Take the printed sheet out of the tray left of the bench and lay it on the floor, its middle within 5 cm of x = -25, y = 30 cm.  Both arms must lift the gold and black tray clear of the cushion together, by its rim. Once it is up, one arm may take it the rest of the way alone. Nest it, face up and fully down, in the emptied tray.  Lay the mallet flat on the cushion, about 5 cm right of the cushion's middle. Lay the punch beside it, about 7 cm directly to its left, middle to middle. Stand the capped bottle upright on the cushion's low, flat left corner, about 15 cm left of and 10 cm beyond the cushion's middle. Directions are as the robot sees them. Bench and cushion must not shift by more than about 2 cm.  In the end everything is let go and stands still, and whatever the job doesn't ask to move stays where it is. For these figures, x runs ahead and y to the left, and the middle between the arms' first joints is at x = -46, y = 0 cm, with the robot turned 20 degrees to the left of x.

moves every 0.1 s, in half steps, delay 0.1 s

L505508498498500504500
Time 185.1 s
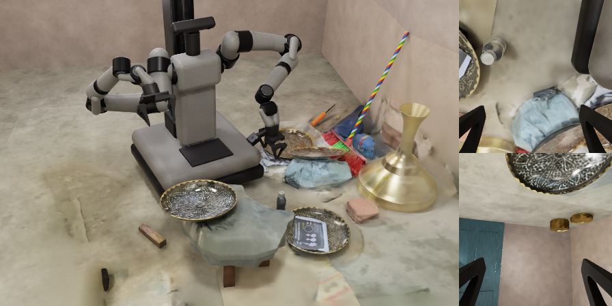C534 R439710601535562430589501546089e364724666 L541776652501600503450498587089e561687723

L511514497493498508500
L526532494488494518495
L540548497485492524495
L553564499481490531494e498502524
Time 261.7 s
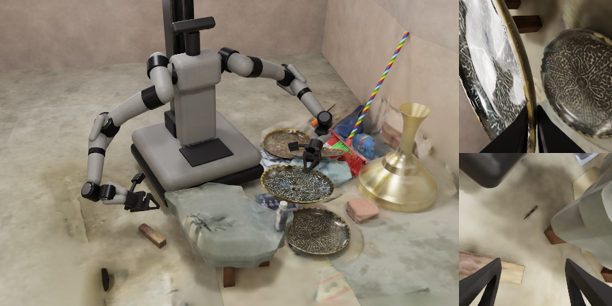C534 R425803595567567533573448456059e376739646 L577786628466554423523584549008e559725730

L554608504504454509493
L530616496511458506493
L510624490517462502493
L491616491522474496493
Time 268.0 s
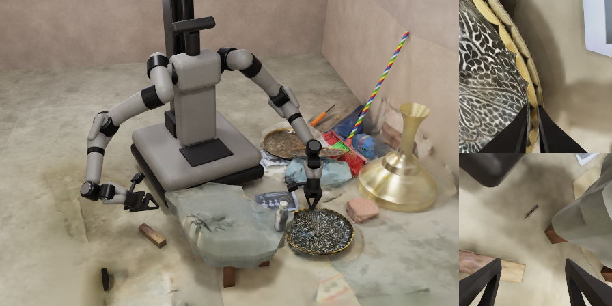C534 R424803595567567533573448456059e375738645 L586832627500596472501528596010e552739709

L492514507
L490510515
L491508534
L492504548
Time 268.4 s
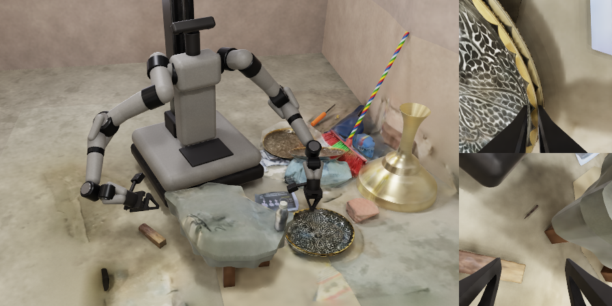C534 R424803595567567533573448456059e375738645 L586831626500596471501529596009e552739710

L495496556499500502514
L496488559496500503500
L496468557486500501510e523452571
L498454554477498501500e525438575
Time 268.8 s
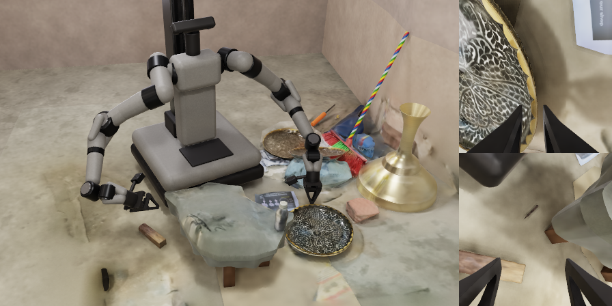C534 R424803595567567533573448456059e375738645 L586824630500593463501537593020e555734719

L498448558474498502506
L497450560476498503506
L497470553483500502505
L502484542491498500500
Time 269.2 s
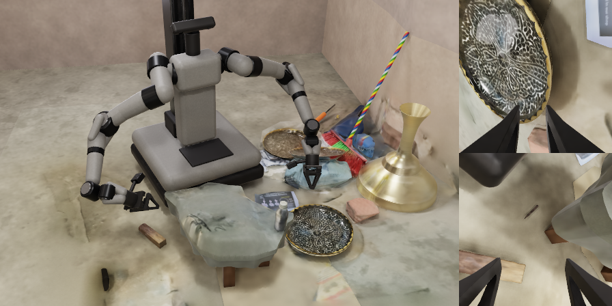C534 R424803595567567533573448456059e375738645 L585807636499581442501558581025e560720731

L499506531
L495520527
L496526525505498503500
L494526524505498503500
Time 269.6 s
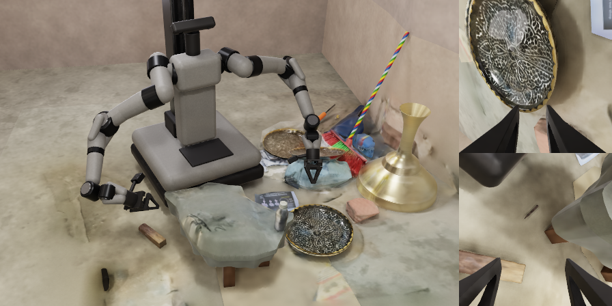C534 R424803595567567533573448456059e375738645 L586804637500579439501561579025e561716734

L494526524507498504500
L495526522507500504500
L498520517
L498514512
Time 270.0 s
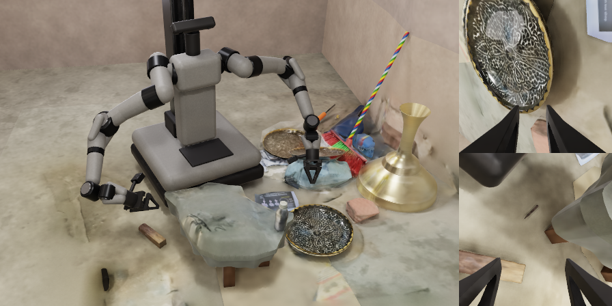C534 R424803595567567533573448456059e375738645 L586806638500580440500560580025e561716734

L496508507
L498504504
hold
hold
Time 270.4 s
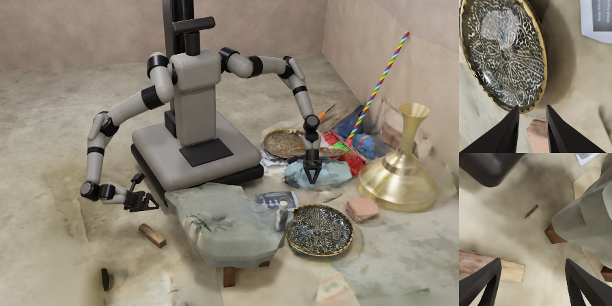C534 R424803595567567533573448456059e375738645 L586807639500581441500559581025e560717734

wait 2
L501512485506494501492
L501522469511490501492
L498532436515484501486
L503536415522480501492
L500538402521476502488
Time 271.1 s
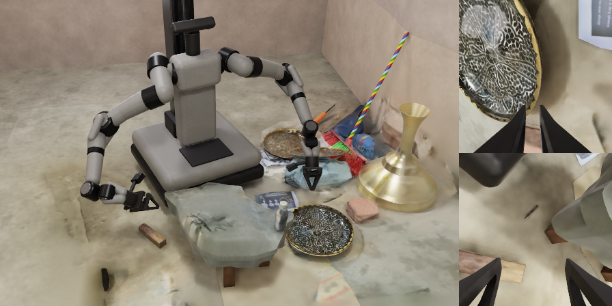C534 R424803595567567533573448456059e375738645 L586814634503588452492548587010e558725729

L495538400520478504493
L496542414514484503500
L497544426506490501500
L497548442
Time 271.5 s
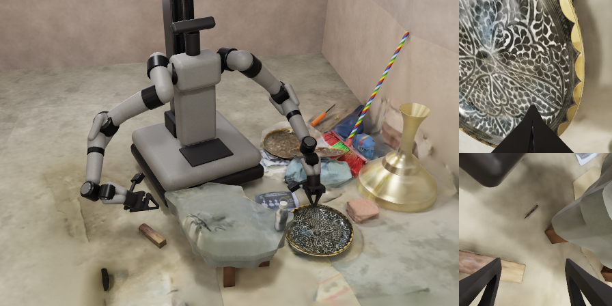C534 R424803595567567533573448456059e375738645 L587825620507594466479535591000e553738712

L496552452
L498538458
L501522464494500499500
L498510474
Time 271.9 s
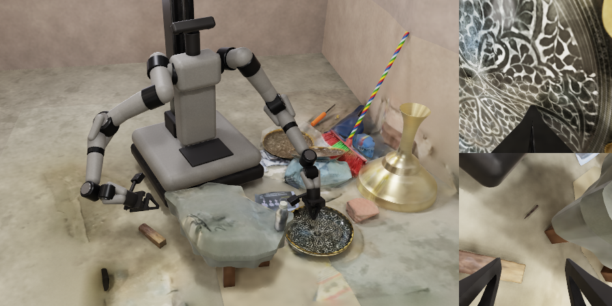C534 R424803595567567533573448456059e375738645 L587836614507595468478533592000e547742697

L495508484
L497506489
L499506493
L497506494
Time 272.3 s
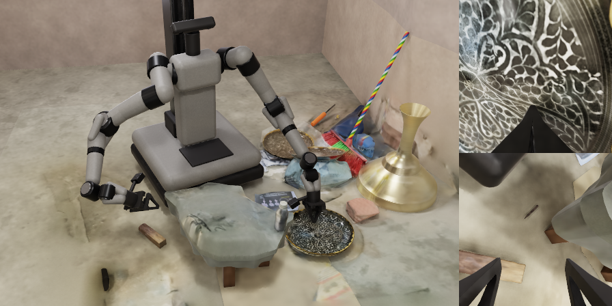C534 R424803595567567533573448456059e375738645 L587837612507594467478534592000e545742693

L494506494
L489506494
L484506491
L482506491
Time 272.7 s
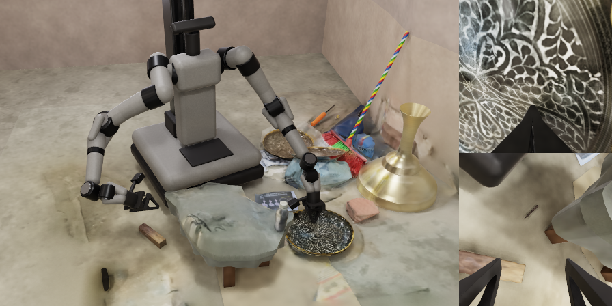C534 R424803595567567533573448456059e375738645 L587837611507594467478534592000e545742693

L479506489
L478506490
L478506490
L481498492
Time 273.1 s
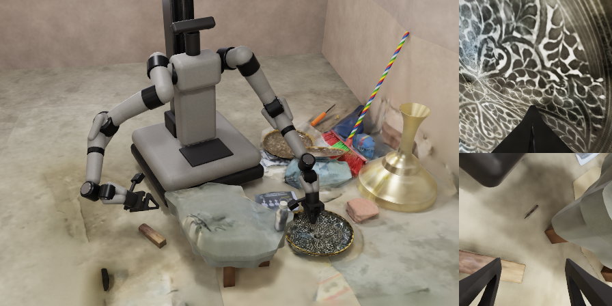C534 R424803595567567533573448456059e375738645 L586838611509594467478535591000e545743693

L485492494
L491476500499502502514
L511460506499500497506
L517448523496502495508
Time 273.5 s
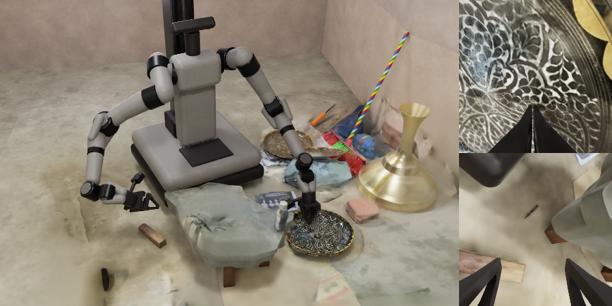C534 R424803595567567533573448456059e375738645 L582834609507594466479535591007e547743699

L511448538492506498500
L513452568488510498509e546458595
L517452586484512496509e547442603
L521444588482514495512
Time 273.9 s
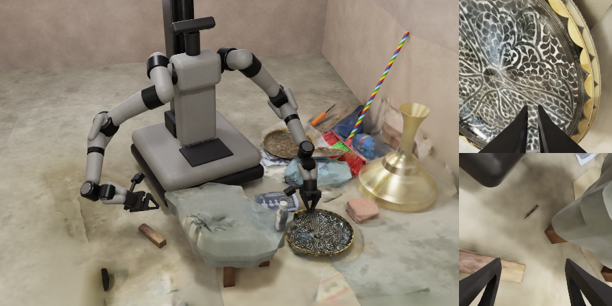C534 R424803595567567533573448456059e375738645 L582823619504590457486543589013e553736713

L520442586482514495508
L516440579480516496510
L515440578480516496507
L512456563486510497500
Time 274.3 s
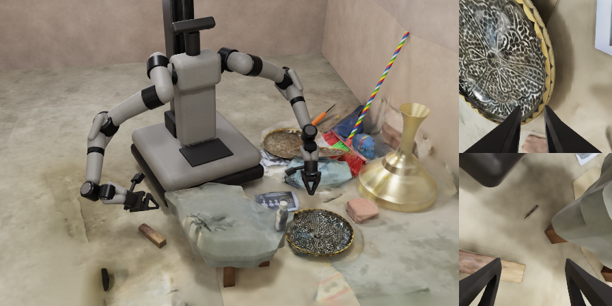C534 R424803595567567533573448456059e375738645 L584813632501584446495554584023e559725728

L509466543490506497500
L501480514494504499500
L499490502
L497494496
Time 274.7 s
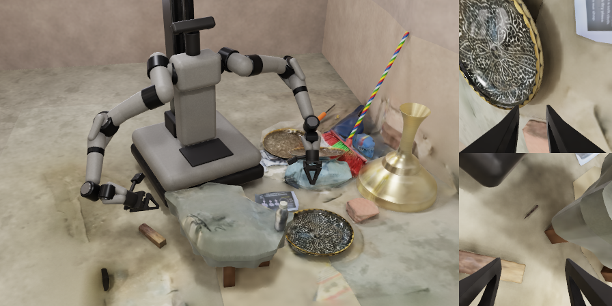C534 R424803595567567533573448456059e375738645 L586808640500582442500558582025e561715733

L497494496
L500494496
L500494496
L500494496
L499496497
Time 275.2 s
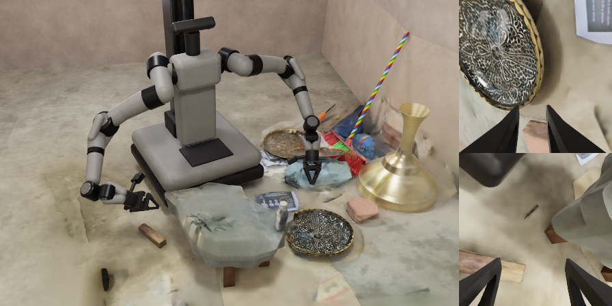C534 R424803595567567533573448456059e375738645 L586808640500581442500558581025e561715733

hold
hold
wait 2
R498506499496498507505
R495514497492496514505
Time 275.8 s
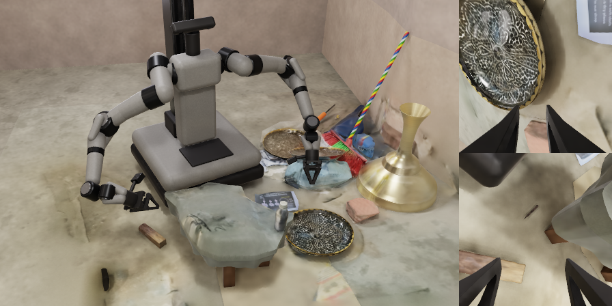C534 R424803595565568533575449457061e375738646 L586808640500581442500558581025e561715733

R492526493485494528500
R490542497479490539500
R490550501477486542500
R488554501475486543500
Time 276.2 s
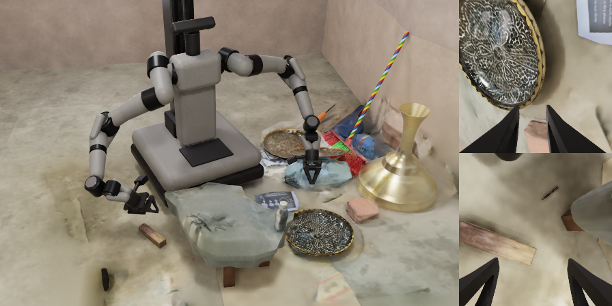C534 R422808593548584526586461468063e375741650 L586808640500581441500559581025e561715733

R488554501470482538500
R488552501469476536500e518534530
R492554507473468529500e518528521
R496548507473462520500
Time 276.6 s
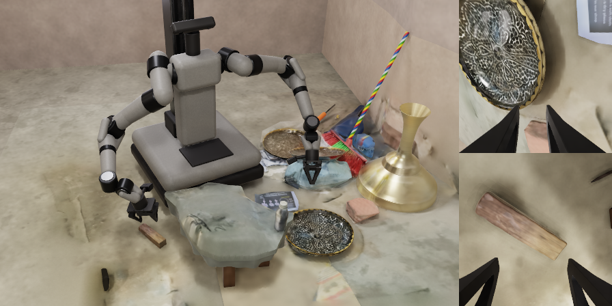C534 R418819592518598512598483488063e379749656 L586808640500581441500559581025e561715733

R497544514482456513500
R502538517490452506500e526522503
R500528513500450504500e499488472
R496520516509448505500
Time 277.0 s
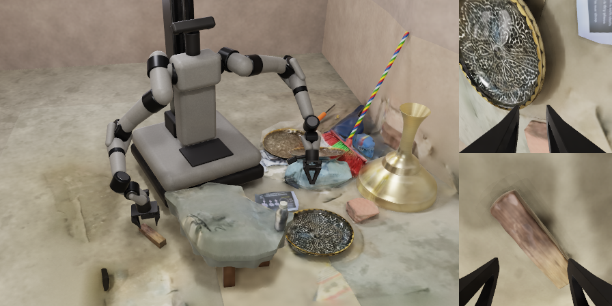C534 R417829597507600506597492522063e384753657 L586808640500581441500559581025e561715733

R485512510515450510500
R483506502516454513500e482410402
R482498491509470512500e496426418
R481490481504482509500
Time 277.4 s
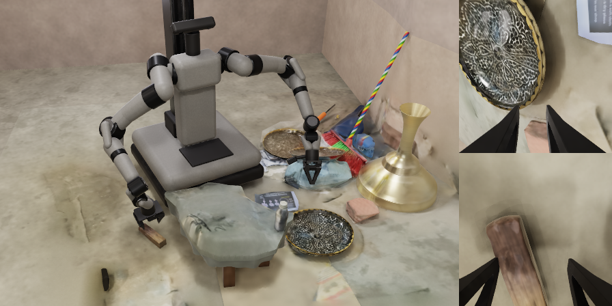C534 R416833603496598521584492554063e381742643 L586808640500581441500559581025e561715733

R488492480500492504500
R501498494
hold
hold
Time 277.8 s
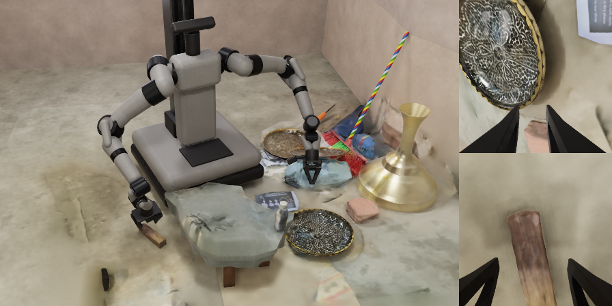C534 R415831600493598520582494557063e382737638 L586808640500581441500559581025e561715733

hold
R500508500
R501514498
R505524496
R513530489e523492474
R517530486e528488470
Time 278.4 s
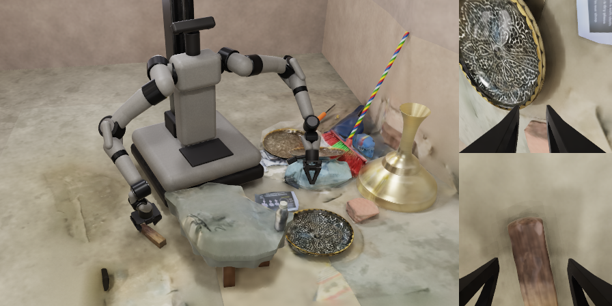C534 R414836601492597521582494557063e383738637 L586808640500581441500559581025e561715733

R516522479
R515512472
R514508487
R510506499501500498462e510488485
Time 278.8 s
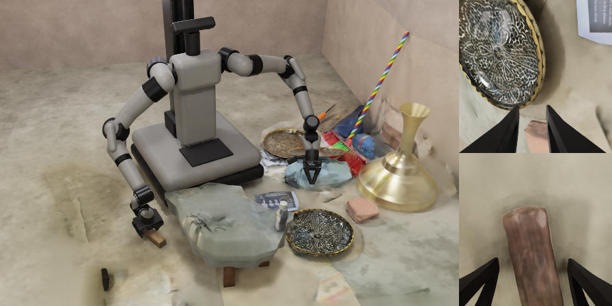C534 R416840598493598520582494557063e388737633 L586808640500581441500559581025e561715733

R505502498500500500462e505486487
R507496492498502499476
R505494487496502498490
R504496493498500499490
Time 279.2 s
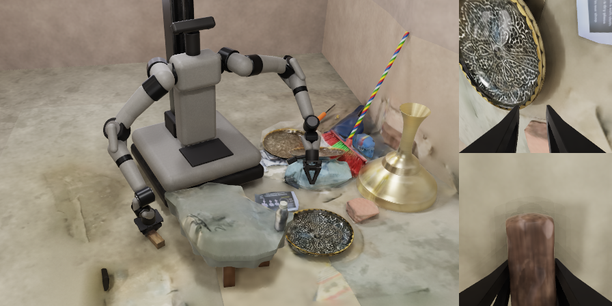C534 R416841599493598521582494557037e389736632 L586808640500581441500559581025e561715733

R503498499500500500490
hold
hold
hold
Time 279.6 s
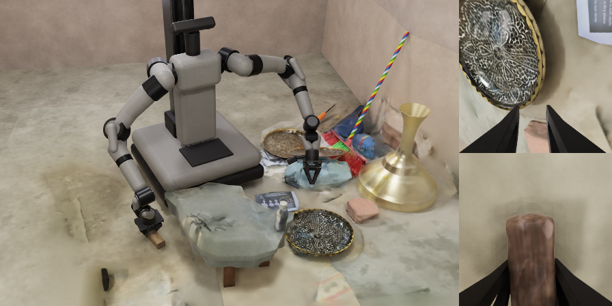C534 R417841598493598521582494557037e389736632 L586808640500581441500559581025e561715733

hold
R500494500
R499490502
R499460490499504502490
R493436483498510504490e475454487
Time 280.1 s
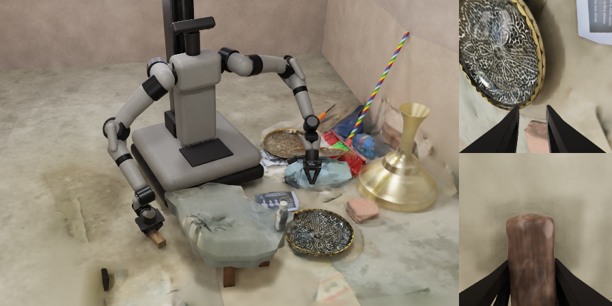C534 R418839598494598521582493556037e388735631 L586808640500581441500559581025e561715733

R494402460496514507490e473432479
R493380446494518511490
R505366439492518511490
R507366440490516510490
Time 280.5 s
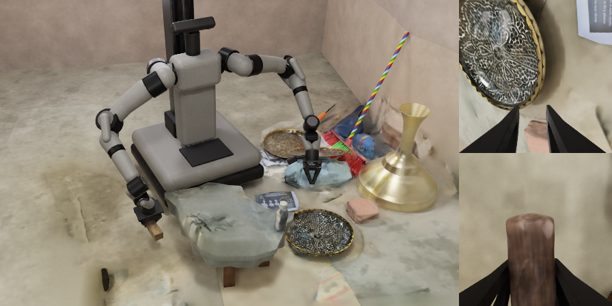C534 R419820592492598521588498547037e384723628 L586808640500581441500559581025e561715733

R521370448489514508490
R535370448489514503490
R558374452489512499490
R572382455488512496490
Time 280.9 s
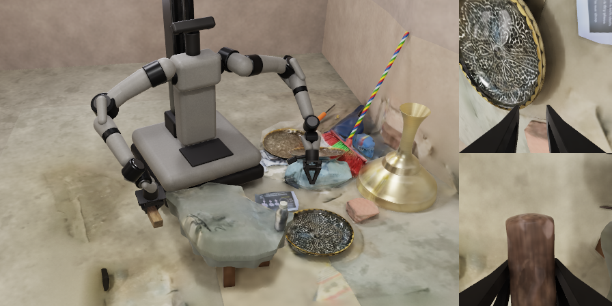C534 R425795584490598517592503538037e384705623 L586808640500581441500559581025e561715733

R588400463489510492490
R603414469489508487490e516484488
R622434480491508484490e522508485
R632450487493508483490
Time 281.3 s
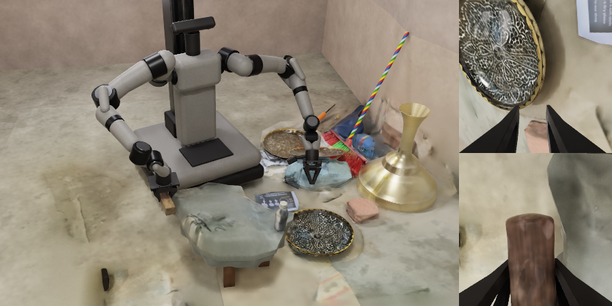C534 R445774576498600509596499529037e389698620 L586808640500581441500559581025e561715733

R635474493493508487490
R642482490491510488490
R640494489489512492490
R631508489488514498490e571554474
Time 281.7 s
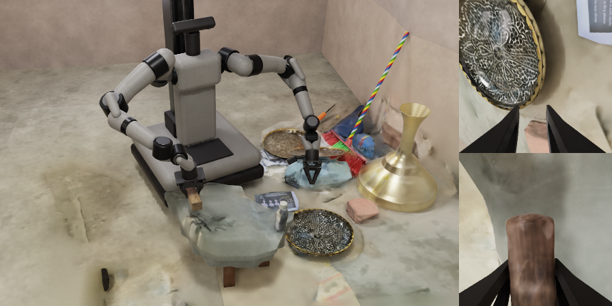C534 R471771574506600503597493521037e397703616 L586808640500581441500559581025e561715733

R596512490491510504490e562542481
R569512494495508502490
R528510495496506503490
R506504494
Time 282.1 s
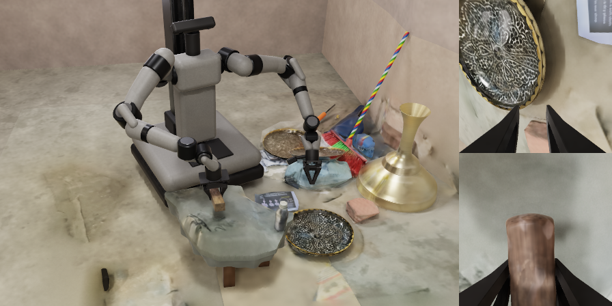C534 R487773573505600499599495516037e406709613 L586808640500581441500559581025e561715733

R498500495
R498500495
R496500495
R498500495
R498500495
hold
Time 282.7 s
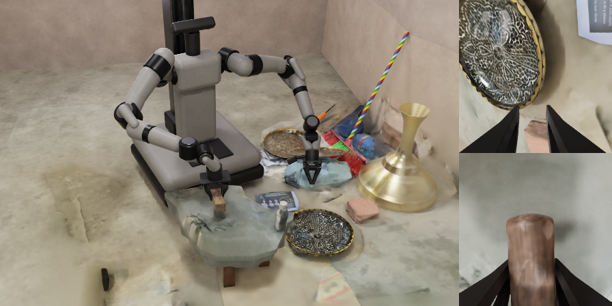C534 R487773573505600498599495516037e407709613 L586808640500581441500559581025e561715733

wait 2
R500504500
R501508498
R502516496
R501524498e508496498
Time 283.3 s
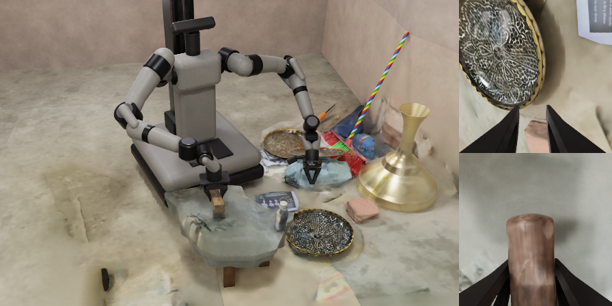C534 R486773572504600497599497515037e407709613 L586808640500581441500559581025e561715733

R504522500e508494498
R506516501
R509502496
R509500500
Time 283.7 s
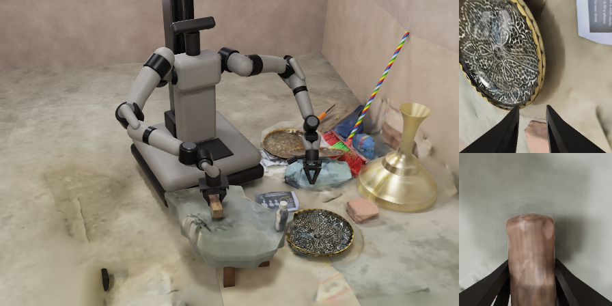C534 R485778571502600498599498515037e408709613 L586808640500581441500559581025e561715733

R509500500500498496526
R509500500500498496526
R508500502502498496519
R505502503
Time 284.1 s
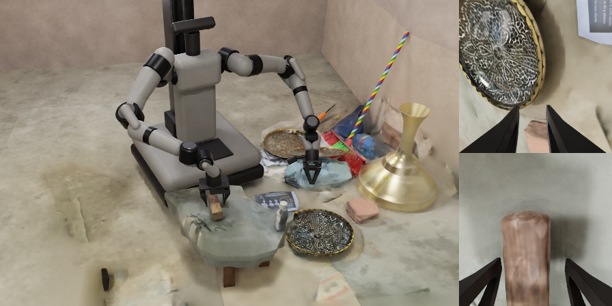C534 R486778571503600497599497515061e408709613 L586808640500581441500559581025e561715733

R503502504
R504500502
hold
hold
